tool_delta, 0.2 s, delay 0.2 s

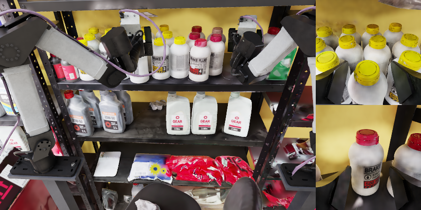R 343 337 880, 39 -25 88, 91 -5 -42, 66. L -90 290 792, 6 -19 98, 100 0 -6, 75. Camera 450, -2 59 80, 100 4 0

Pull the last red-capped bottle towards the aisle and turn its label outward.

R519543494467494495494 L495510491456496496501
